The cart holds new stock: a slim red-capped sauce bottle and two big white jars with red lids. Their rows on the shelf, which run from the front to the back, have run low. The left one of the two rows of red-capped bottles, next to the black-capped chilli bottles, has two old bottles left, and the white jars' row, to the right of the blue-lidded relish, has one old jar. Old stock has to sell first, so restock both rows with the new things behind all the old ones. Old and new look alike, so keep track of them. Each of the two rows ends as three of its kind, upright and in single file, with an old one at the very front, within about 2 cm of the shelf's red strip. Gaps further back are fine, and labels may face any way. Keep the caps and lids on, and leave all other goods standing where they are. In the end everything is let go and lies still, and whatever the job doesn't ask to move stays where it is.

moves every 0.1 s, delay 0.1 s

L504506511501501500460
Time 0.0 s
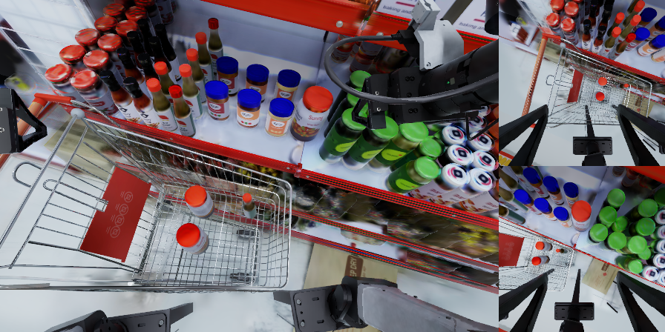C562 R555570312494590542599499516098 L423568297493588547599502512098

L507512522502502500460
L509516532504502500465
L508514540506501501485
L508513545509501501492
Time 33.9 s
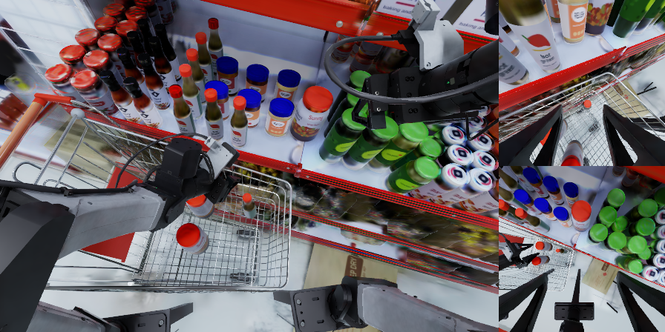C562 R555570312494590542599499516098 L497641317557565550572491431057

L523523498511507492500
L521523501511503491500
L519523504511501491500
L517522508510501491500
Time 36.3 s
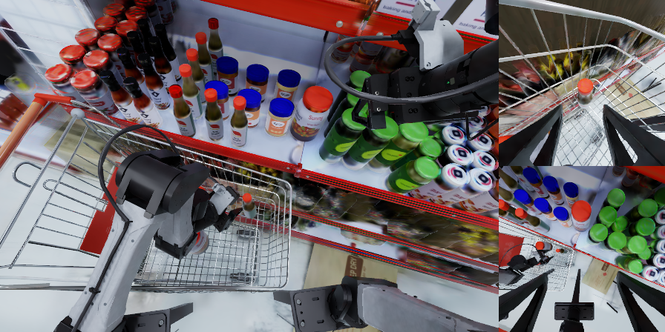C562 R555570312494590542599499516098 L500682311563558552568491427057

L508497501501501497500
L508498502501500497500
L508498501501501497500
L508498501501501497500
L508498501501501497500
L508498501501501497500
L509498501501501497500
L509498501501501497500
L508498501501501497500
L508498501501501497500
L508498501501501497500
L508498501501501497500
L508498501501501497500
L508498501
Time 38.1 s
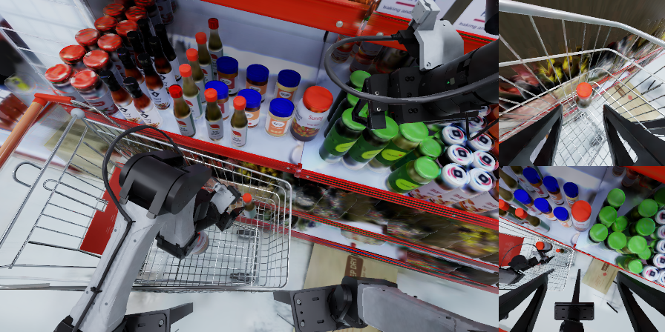C562 R555570312494590542599499516098 L502681312565555552568490427057

L502500499
hold
L505508504499499501500
L509515508498498502500
L508515507498498503500
L508516506498498503500
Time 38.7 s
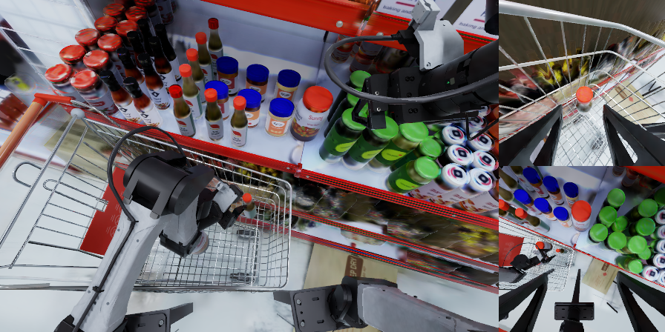C562 R555570312494590542599499516098 L504682314565554553567491427057

L506515505498498502500
L507515506
L507513504498499501500
L506510503
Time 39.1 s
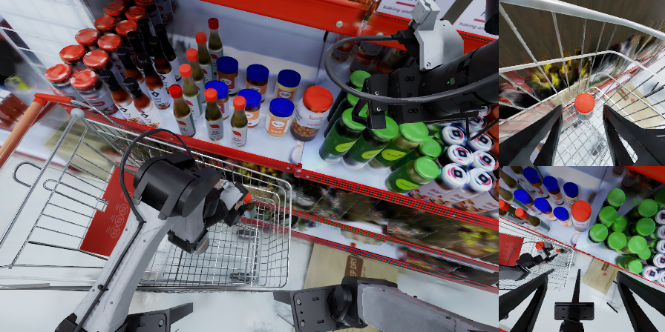C562 R555570312494590542599499516098 L507685317565553554568491427057

L505510503
L504510502498500501500
L504510502
L505510501498500501500
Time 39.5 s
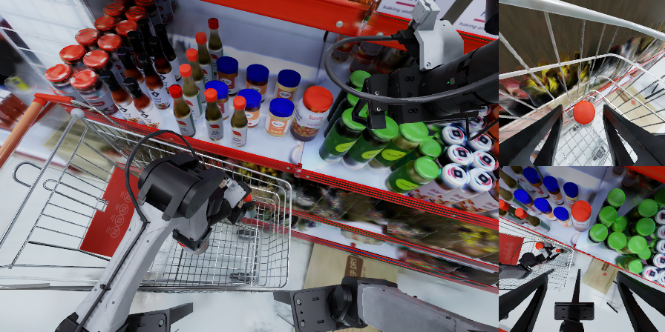C562 R555570312494590542599499516098 L510686319566552554567491426057

L504508500
L503506499
L500507498
L498507498
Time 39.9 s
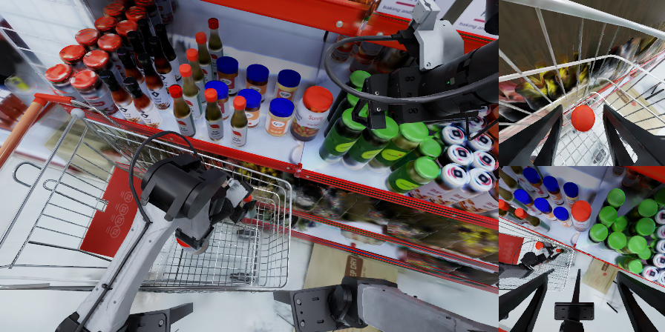C562 R555570312494590542599499516098 L512686320567551554567491426057

L498507498
L498507498
L498507498
L498507498
L498507498
L499506498
L499504499
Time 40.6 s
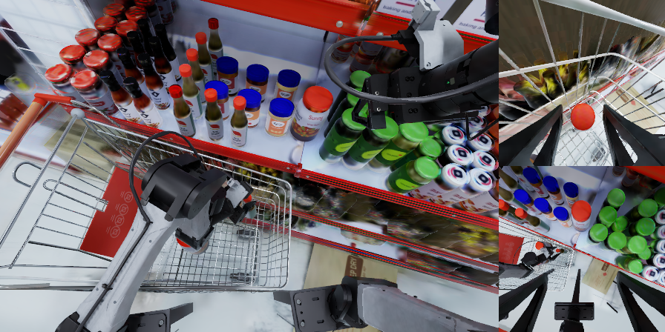C562 R555570312494590542599499516098 L511687319566552553567491426057

L500502499
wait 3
L501500502501500499500
L502500504502500499500
L501500504
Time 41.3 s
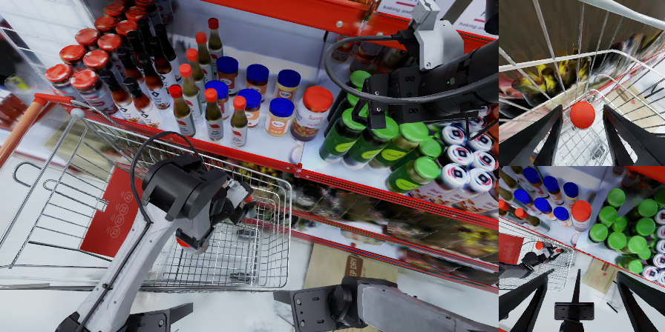C562 R555570312494590542599499516098 L511688319566553553567491426057

L501498503
L501496502
L501496502
L501496502
L501496502
L501496502
L501496502
L501496502
L500497502
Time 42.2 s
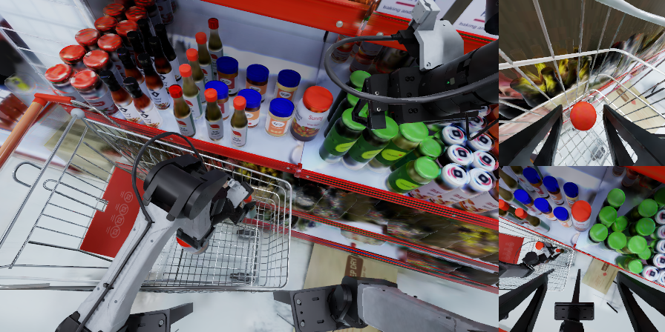C562 R555570312494590542599499516098 L511689319566553553567491426057

L500498501
hold
hold
hold
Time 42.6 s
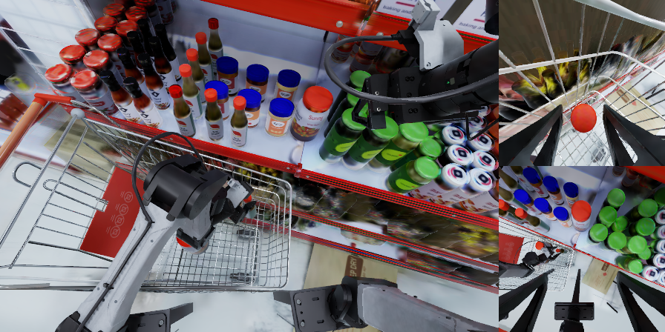C562 R555570312494590542599499516098 L512688320566552554567491426057

hold
L500500500500500500460
L499500500500500500460
L500500500500500500461
L500500500500500500469
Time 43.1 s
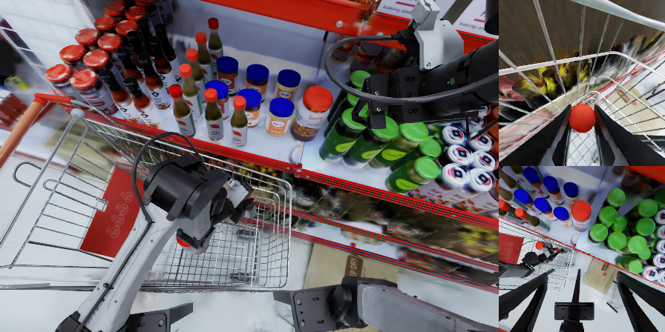C562 R555570312494590542599499516098 L512688320566552554567491426032

L500500500500500500469
L500500500500500500469
L505481508506501496490
L510461516512501493490
L507446513512501493490
L505430510512502493490
L503414512512500493490
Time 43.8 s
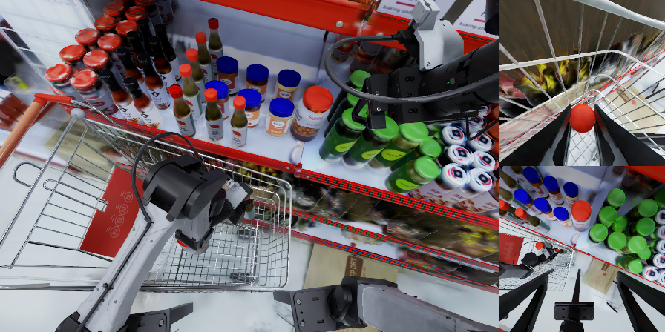C562 R555570312494590542599499516098 L510687318565553554567491427031

L509420519514500491490
L508418521515498491490
L501418516512494493490
L494411508509490495490
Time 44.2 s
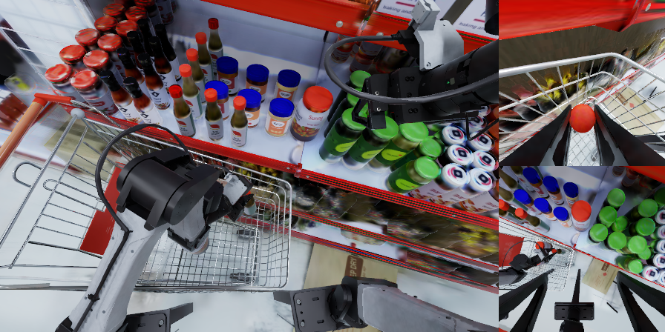C562 R555570312494590542599499516098 L510672318566550556568493427031

L499423511509491494490
L497420515510489493490
L494420512508488494490
L486415505505485496490
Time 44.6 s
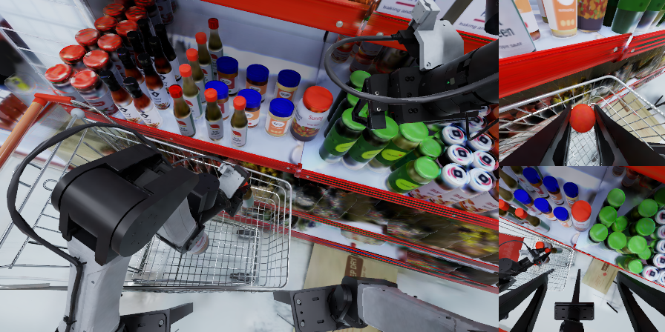C562 R555570312494590542599499516098 L506654318560549564575494434031

L492429508507489495490
L492427509507488495490
L491439508505489496490
L490440505504489497490
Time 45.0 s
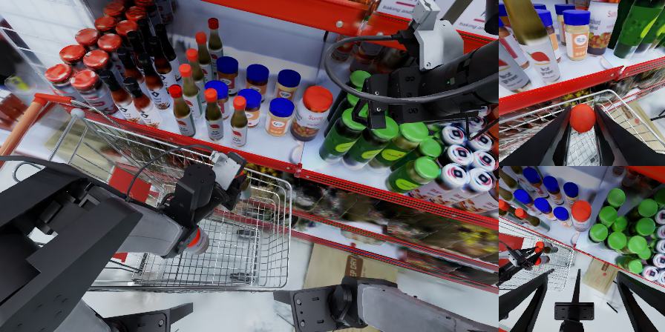C562 R555570312494590542599499516098 L503637318553548570582495442031

L492436507506490495490
L494436508507490495490
L490425507507488495490
L488410507507485494490
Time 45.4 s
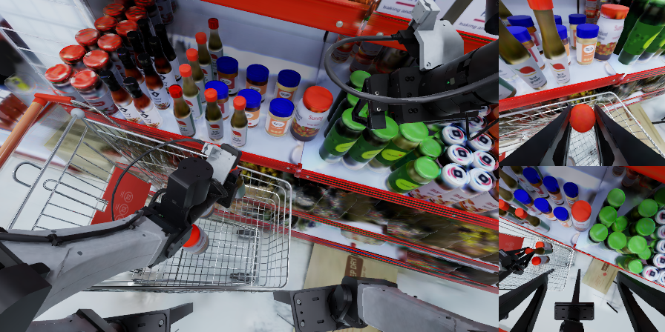C562 R555570312494590542599499516098 L499627317545551573587496450031

L491418509509488493490
L488415508509487493490
L483418504507485495490
L470416504504481497490
